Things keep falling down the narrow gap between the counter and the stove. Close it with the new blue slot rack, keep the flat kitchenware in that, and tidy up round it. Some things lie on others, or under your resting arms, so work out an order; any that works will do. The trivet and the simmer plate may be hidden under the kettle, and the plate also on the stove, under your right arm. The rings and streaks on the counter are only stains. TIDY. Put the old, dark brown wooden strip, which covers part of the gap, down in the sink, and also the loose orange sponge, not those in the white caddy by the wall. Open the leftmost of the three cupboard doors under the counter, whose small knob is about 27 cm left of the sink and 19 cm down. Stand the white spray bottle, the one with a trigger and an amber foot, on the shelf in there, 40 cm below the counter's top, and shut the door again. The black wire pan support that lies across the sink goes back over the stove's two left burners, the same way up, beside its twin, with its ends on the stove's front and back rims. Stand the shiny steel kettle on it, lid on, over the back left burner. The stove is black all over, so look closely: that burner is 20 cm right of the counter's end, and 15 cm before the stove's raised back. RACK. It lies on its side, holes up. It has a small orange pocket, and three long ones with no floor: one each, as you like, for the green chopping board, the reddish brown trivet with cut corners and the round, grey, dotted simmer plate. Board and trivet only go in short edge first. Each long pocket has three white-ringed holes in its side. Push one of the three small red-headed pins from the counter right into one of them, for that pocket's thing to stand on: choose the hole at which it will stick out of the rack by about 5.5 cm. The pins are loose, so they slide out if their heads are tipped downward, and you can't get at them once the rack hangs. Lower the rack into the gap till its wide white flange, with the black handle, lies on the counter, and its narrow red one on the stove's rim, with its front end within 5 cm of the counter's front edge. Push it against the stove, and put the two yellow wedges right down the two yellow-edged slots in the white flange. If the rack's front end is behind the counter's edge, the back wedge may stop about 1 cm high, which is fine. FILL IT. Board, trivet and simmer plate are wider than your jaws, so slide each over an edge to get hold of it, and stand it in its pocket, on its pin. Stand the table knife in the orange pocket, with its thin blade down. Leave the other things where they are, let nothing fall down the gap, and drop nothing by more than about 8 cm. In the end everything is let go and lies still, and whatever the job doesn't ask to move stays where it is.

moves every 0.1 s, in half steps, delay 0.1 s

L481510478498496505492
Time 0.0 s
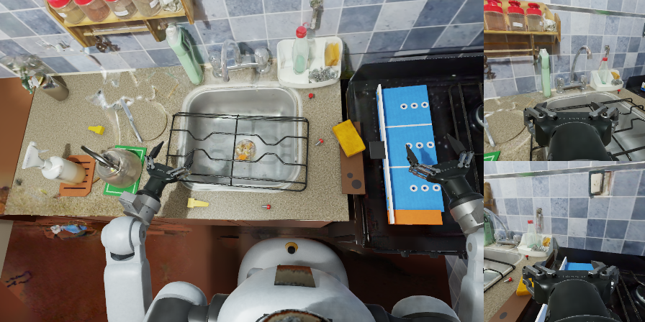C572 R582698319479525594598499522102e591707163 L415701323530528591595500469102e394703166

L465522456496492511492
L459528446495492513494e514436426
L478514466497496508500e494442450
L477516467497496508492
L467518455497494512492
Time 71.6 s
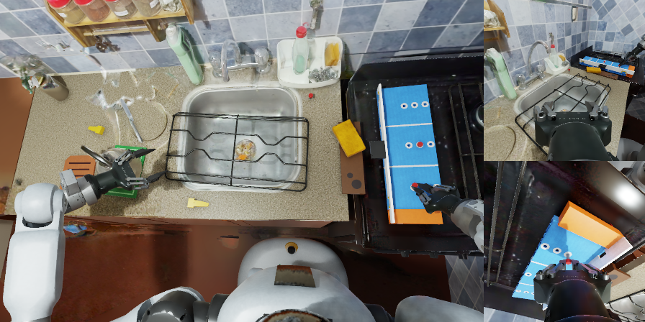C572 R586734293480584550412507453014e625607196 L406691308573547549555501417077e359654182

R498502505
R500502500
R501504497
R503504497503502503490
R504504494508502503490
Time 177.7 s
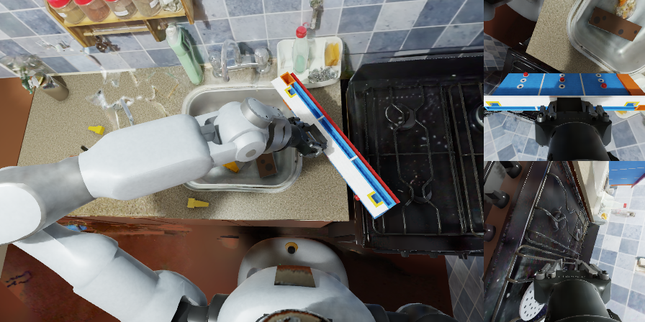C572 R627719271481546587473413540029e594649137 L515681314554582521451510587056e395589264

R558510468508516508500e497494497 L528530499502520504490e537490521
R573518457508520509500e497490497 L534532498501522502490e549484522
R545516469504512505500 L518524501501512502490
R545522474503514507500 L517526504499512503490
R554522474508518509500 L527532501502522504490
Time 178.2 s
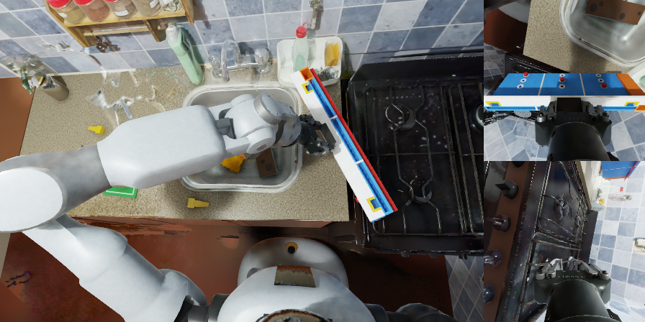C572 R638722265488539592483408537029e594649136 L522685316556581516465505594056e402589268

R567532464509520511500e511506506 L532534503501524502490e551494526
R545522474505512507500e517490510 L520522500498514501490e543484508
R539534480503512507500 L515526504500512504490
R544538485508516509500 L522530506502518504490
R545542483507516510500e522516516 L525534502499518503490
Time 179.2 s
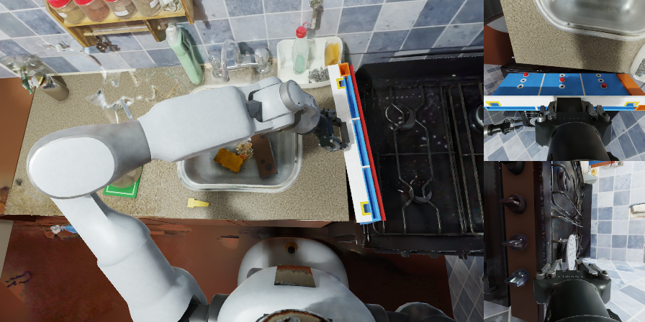C572 R655733257503528596501404528029e599653140 L533694319558581503494500600056e415592278

R501504497 L510522502499508503490
R503502497 L508522499496508502490
L508522499496506502490
L508520499499506503490
L507520497499508503490e506522519
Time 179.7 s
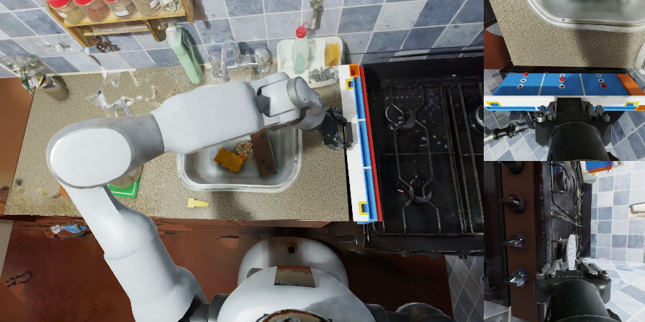C572 R655733257503529596501404529029e600652141 L536697320558581500501499600056e418594281

Re510488507 L505518496e499524518
Re510488507 L500512496
L498508495
L497510493
L497512493
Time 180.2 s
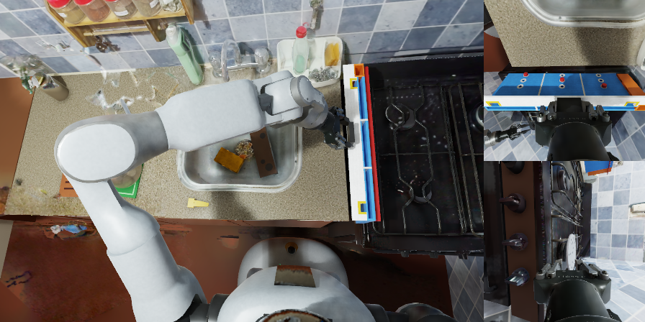C572 R655734257503529596501404529029e601650141 L537698320558581499503499600056e418597283

L497512493
L497510493
L498504496
L500502496
hold
hold
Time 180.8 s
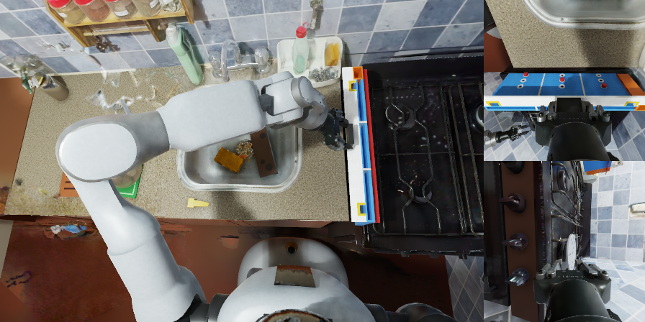C572 R655733257503529596501404529029e601650141 L537699319558582498503500600056e419597284

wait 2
L500510500
L501520497
L501528497
L501530497
L500532500e494528516
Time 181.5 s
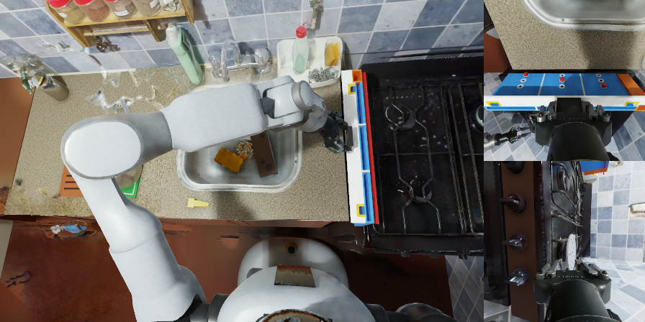C572 R655733257503529596501404529029e601650141 L537704319557582498503500600056e419599285

L499534498e492530517
L499534498
L503534501
L501540502
L500544500
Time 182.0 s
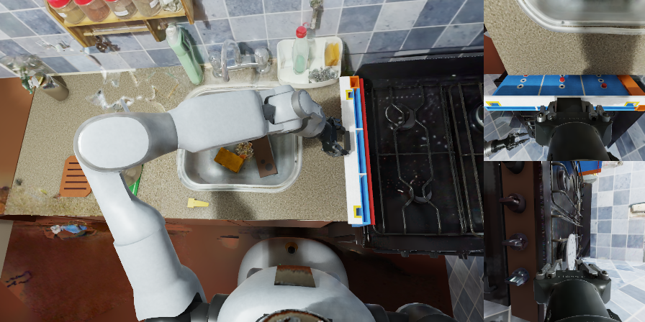C572 R655733257503529596501404529029e601650141 L537713319557582498503500600056e419606289

L500546500
L500546500e497540519
L501548502e495542519
L501546502
L502544504
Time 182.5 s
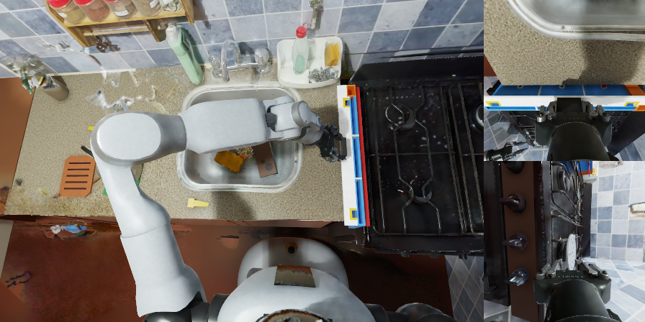C572 R655733257503529596501404529029e601650141 L537726319557582498503500600056e420613293

L501542502
L501530502
L501522502e493528510
L502520504e491530508
L501520502
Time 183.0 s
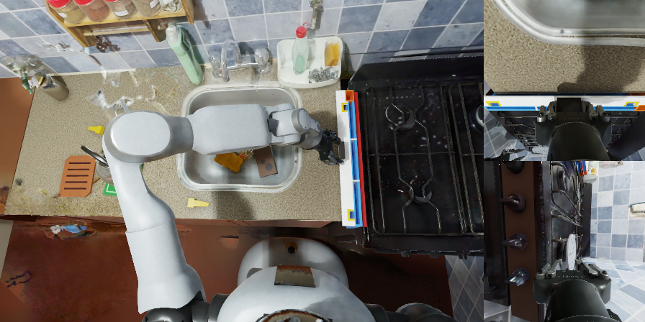C572 R655733257503529596501404529029e601650141 L537734319557582498503500600056e421619296

L502514504
L502506504
L501508502
L501512502
L500516500e492524506
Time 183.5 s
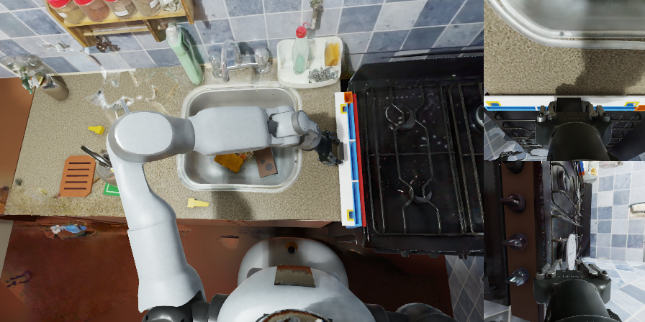C572 R655733257503529596501404529029e601650141 L537737319557582498503500600056e421623297

L501512502e489526505
L501504502
L502500504
L502498504
hold
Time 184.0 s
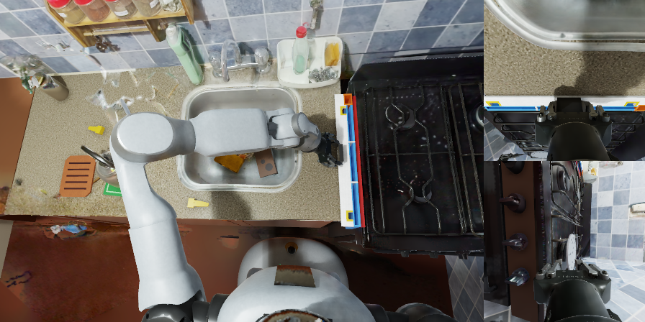C572 R655733257503529596501404529029e601650141 L537739319557582498503500600056e420626298

hold
L503500503
L507502501
L509502500
L511500500
L508504499
L505506498e493520503
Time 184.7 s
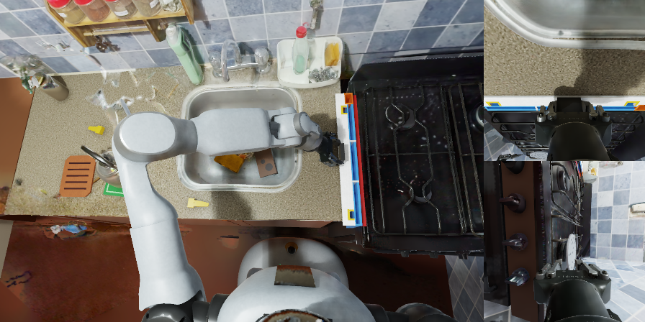C572 R655733257503529596501404529029e601650141 L538739320557582498503500600056e421627298

L505506498499500498521e493520503
L505504498499500498521
L503504497500500500518
L501502497500500500507
L500502496
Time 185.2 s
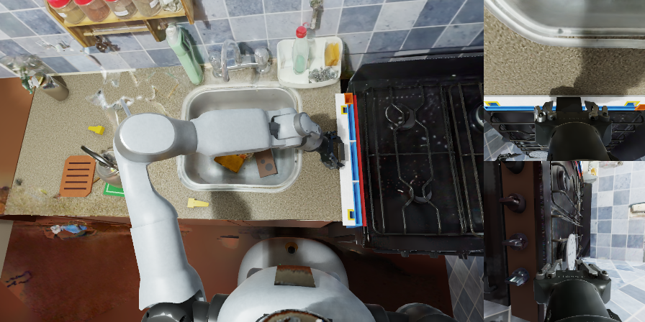C572 R655733257503529596501404529029e601650141 L539739320558582499502500600075e420628298

L500502496
hold
hold
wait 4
L477470502
L453438503
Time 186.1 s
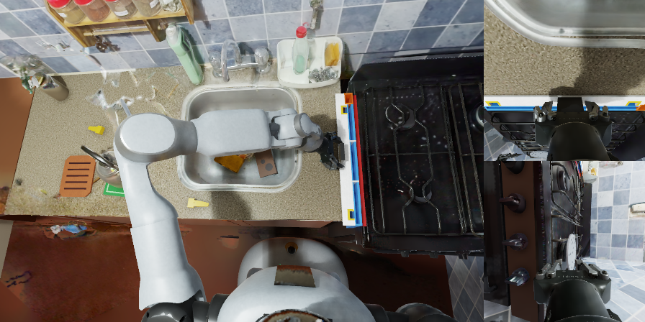C572 R655733257503529596501404529029e601650141 L538738318558582498503501600076e418627297

L438440514502500504500
L435462511501502508500
L441478511501502508500
L440484518501502508496
L432494519500502511500
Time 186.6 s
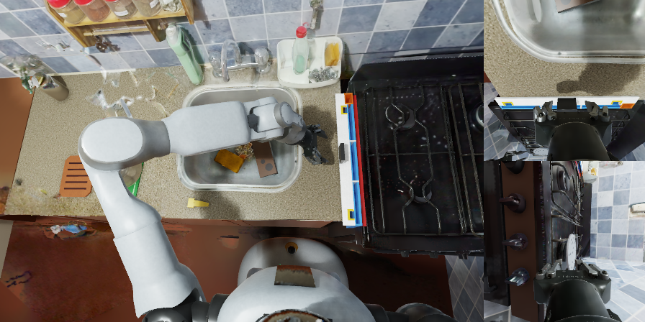C572 R655733257503529596501404529029e601650141 L520728321553585497505500600075e408617291

L426494526501500513500
L452494519501500508500e491476484
L452494519503502507500e492476486
L438496518502502510500
L428494525502500510500
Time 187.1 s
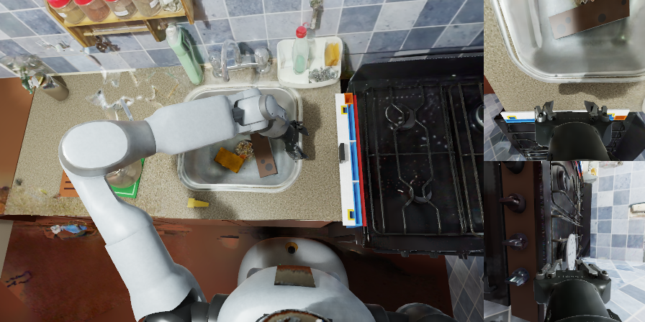C572 R655733257503529596501404529029e601650141 L507728325546589497507500600073e405612287

L452496519501500508500
L452496519501502508495
L438494518502504510495
L426492526502500510500
L453494518501500506500
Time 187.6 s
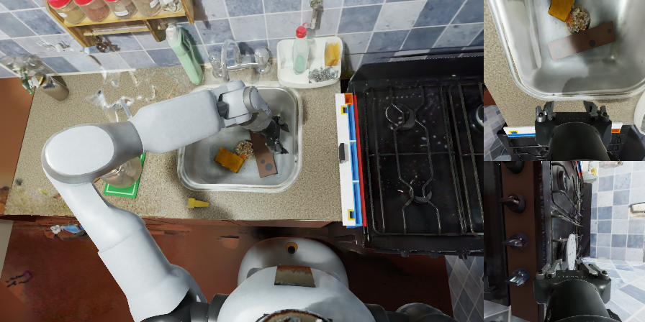C572 R655733257503529596501404529029e601650141 L492727329538593497509500600069e401609283

L453496518501500508500e497482488
L438494518502502510500
L427492523503502512500
L451494517502500505500
L453494516502500505494
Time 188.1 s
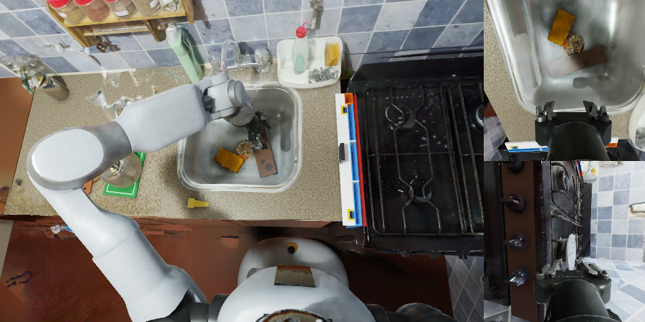C572 R655733257503529596501404529029e601650141 L478726333531595497510500599069e399605280

L436494517502502510494
L427492523503502512500
L453494518501500506500
L453494516501500506500
L436494519502502510500e500484489
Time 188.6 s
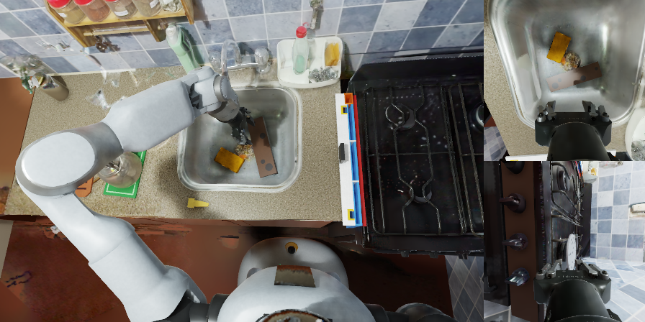C572 R655733257503529596501404529029e601650141 L464726336523597497513500599064e397603277

L425492524503502512500e501482487
L451494517503502507500
L452494515502500505495
L437494517501502508495
L426494521503502512500
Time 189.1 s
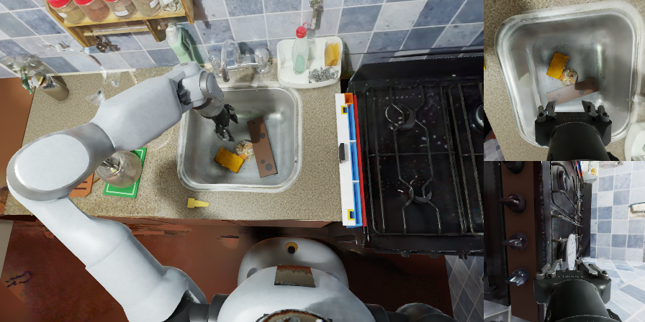C572 R655733257503529596501404529029e601650141 L449725339515599498515500599061e396601275

L453494516501500508500
L452494515501500506500
L436494517501502508500
L424492520503500512500
L450492515503500507500e504490494
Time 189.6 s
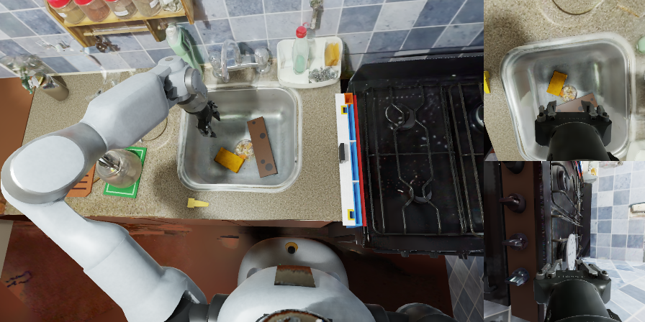C572 R655733257503529596501404529029e601650141 L433724343507600498517500599060e395600274

L452494515502502505494
L437494517502502510494
L426494520503500512500
L452494515502500505500
L451494513501500506500
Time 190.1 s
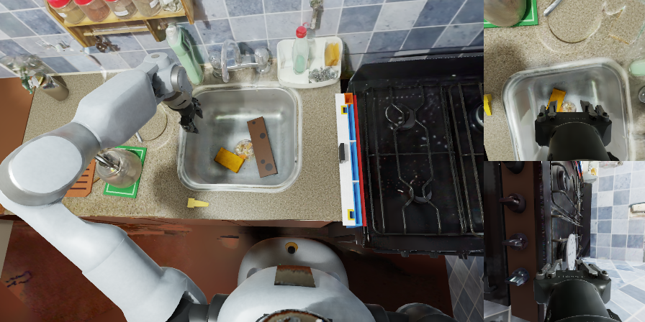C572 R655733257503529596501404529029e601650141 L419724346500600500518500598055e395599272

L435494516502502510500
L423494519503502512500
L450494511502500505500
L451494513502500505500
L437494515502502510500e504496500
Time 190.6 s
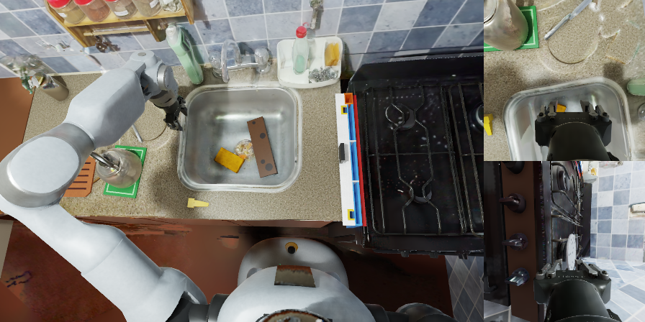C572 R655733257503529596501404529029e601650141 L406723349493600501520500598055e394599272

L424494516503502512500e505496502
L449494514503502507500
L449494514503500507500
L435496516502502510500
L424498516503500512500
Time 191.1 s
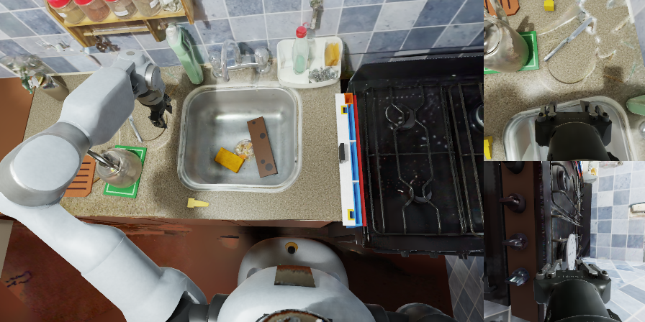C572 R655733257503529596501404529029e601650141 L390722352485599503523501597055e394599272

L450498511501500508500
L449498509501500506500
L435498511502502510500
L422498510503502512500
L450500506503500507500
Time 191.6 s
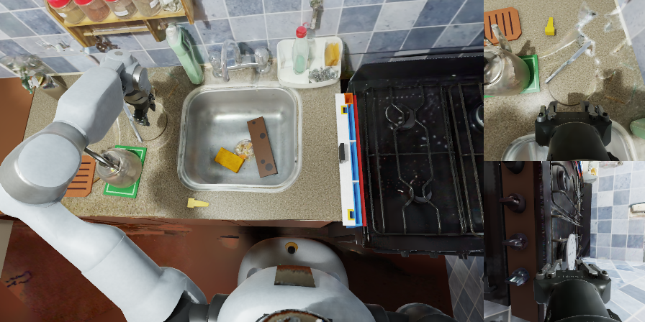C572 R655733257503529596501404529029e601650141 L375722355476597505525501597055e393601273

L449500507503500507500
L436500508502502510500
L422502506503500512500
L448500505503500507500
L449502503502500505500e507500506
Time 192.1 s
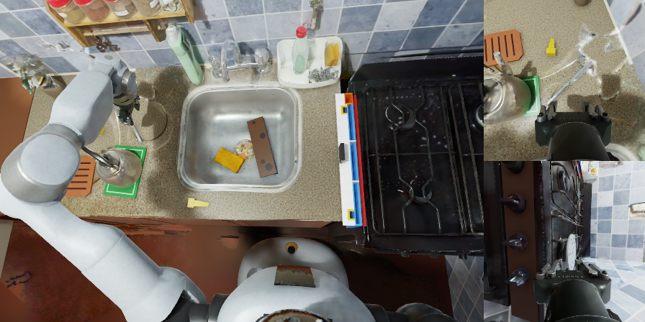C572 R655733257503529596501404529029e601650141 L361723356469595507525501597055e392602273

L435502502502502510500e510500509
L420502498502502514500
L450500500503500507500
L450504496503500507500
L436506493504502509500e510500507
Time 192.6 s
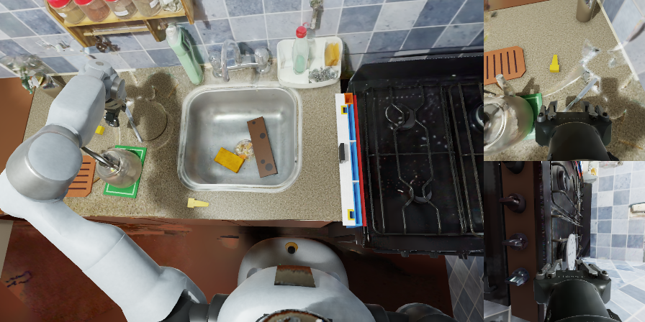C572 R655733257503529596501404529029e601650141 L347723357462592510527500596055e392603274

L428508486502500510500e513500510
L448502490500500509500
L460502494501500508500
L462502493503502507500
L463506486e511496504
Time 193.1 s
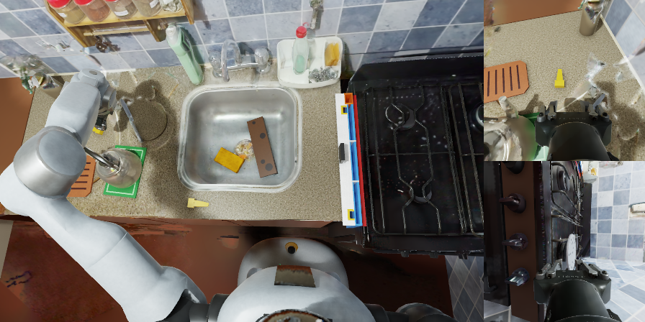C572 R655733257503529596501404529029e601650141 L334725354455589512528501596055e393603275

L470504487502500504500e517496510
L475500493
L482502493502498504500
L484502494
L483502492501500502500e512500508
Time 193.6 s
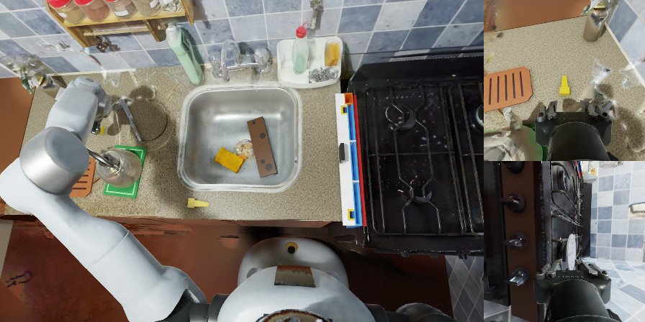C572 R655733257503529596501404529029e601650141 L328726352453587513528500596055e395603276

L482500493e516500511
L484500494500502504500
L488500497
L495500498
L498500501
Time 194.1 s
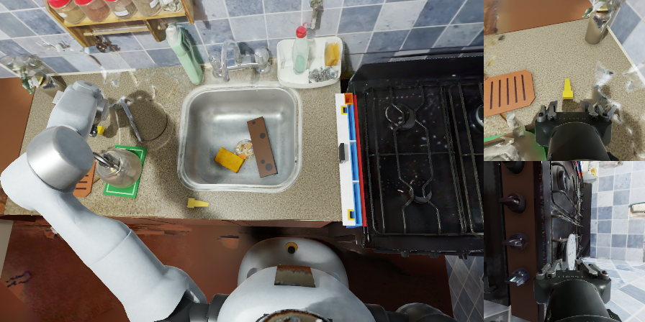C572 R655733257503529596501404529029e601650141 L326726351452587514529500596055e396604278

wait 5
L486522504
L473546508500498500500
L469556503
L473548508
L480532509
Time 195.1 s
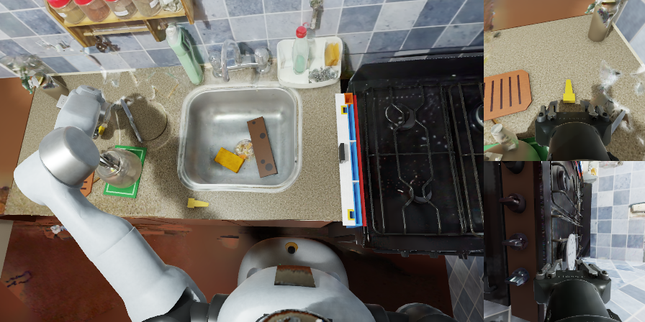C572 R655733257503529596501404529029e601650141 L320737353452586514528501596055e394612281

L485524505e502528514
L493510503500498500460e507514510
L496502500498498501460
L498498501500500500460
L502500499500500500472
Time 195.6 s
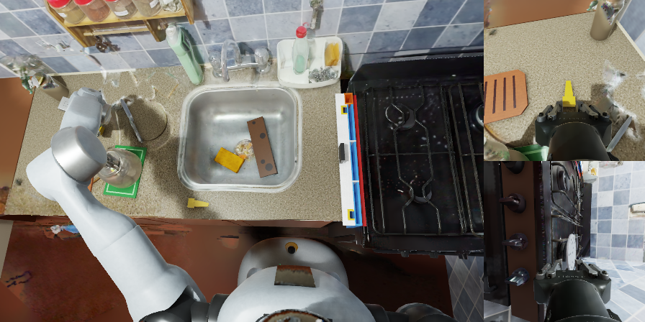C572 R655733257503529596501404529029e601650141 L318739353451586513527501596030e394616283

L501500497500500500472
L501500497500500500472
L500478500
L500456500
L500442504
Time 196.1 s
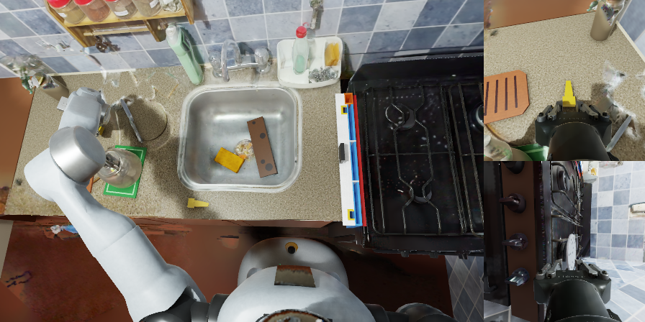C572 R655733257503529596501404529029e601650141 L318735353451586513527500596030e394614282

L501444502
L500468500
L500490500
L500502496
hold
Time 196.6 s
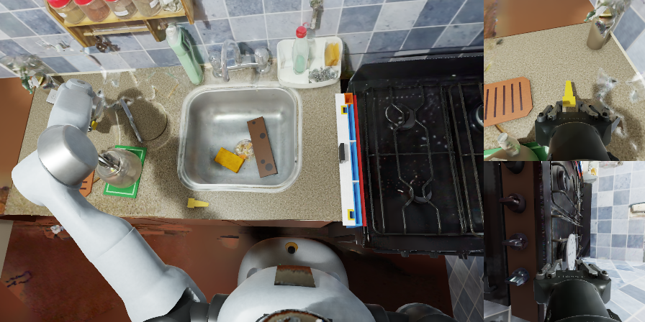C572 R655733257503529596501404529029e601650141 L318728353451586513527500596030e395608280

hold
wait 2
L530496500498496495490
L560494498498494490490
L579492505500494489490
L551498497497496493490
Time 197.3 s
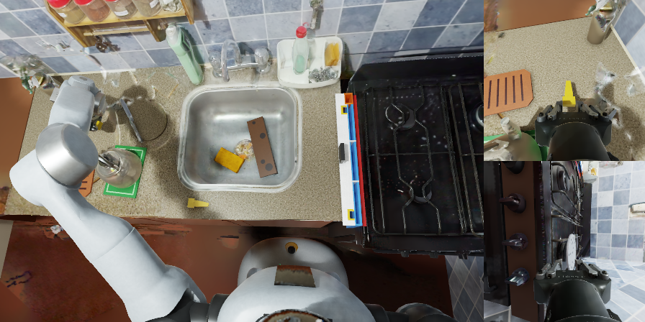C572 R655733257503529596501404529029e601650141 L328727353455589511524500597030e397606279

L551500497497496493490
L562496497496494491490
L578492503498494490490
L551496502499496494490
L551498497497496493490
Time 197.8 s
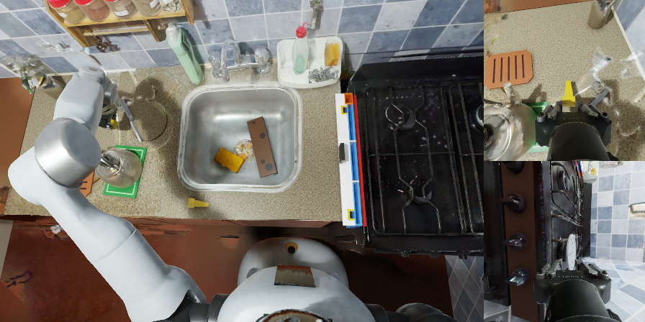C572 R655733257503529596501404529029e601650141 L343726352462592506519502598030e401602279

L563498494494494492490
L575492502496494491490
L550496500498496495490
L549498498498496495490
L564498496496494491490
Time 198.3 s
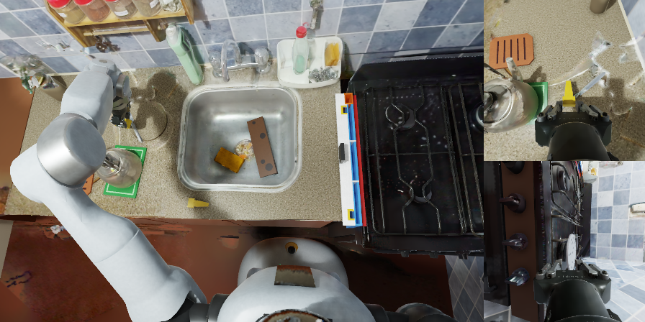C572 R655733257503529596501404529029e601650141 L356725351467594501515504599030e404599279

L576496499497494488490
L550496500499496494490e521490504
L549498498498496495490e524492505
L561498495496496491490
L573498496495494489490
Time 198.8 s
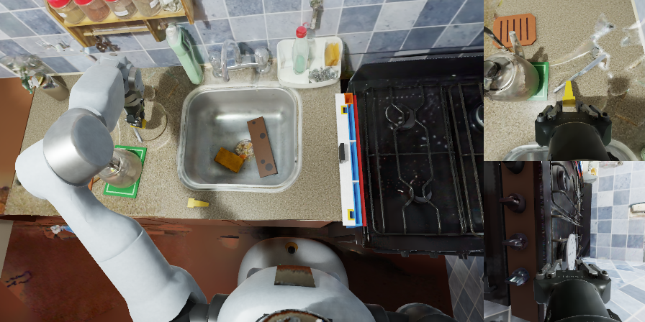C572 R655733257503529596501404529029e601650141 L372724350475597497511506599030e408597280

L549498498498496495490
L551500497499498494490
L565500493498494490490
L576498493495494489490
L551498497498498495490
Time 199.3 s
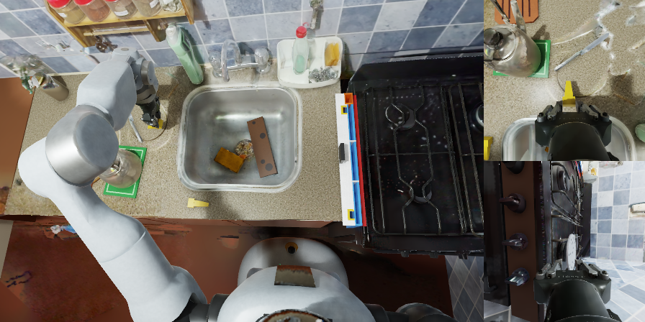C572 R655733257503529596501404529029e601650141 L389724349483598493507508599030e411595280

L550500495499498494490
L564500492498496490490
L575498491497496488490
L550498495499496494490
L550500494499496494490
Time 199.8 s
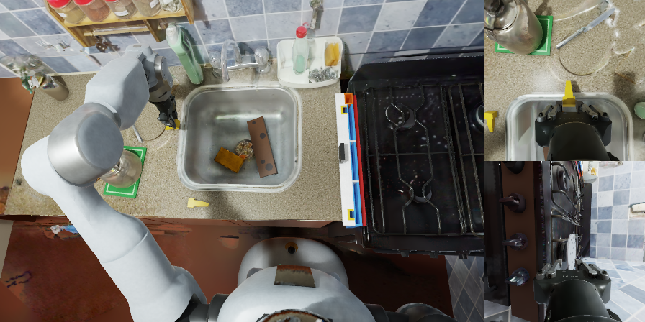C572 R655733257503529596501404529029e601650141 L402724348490599492504509600030e413594280

L565500489498496490490
L576498489497496488490
L550498494499498494490
L549500492499498494490
L564498487500496489490
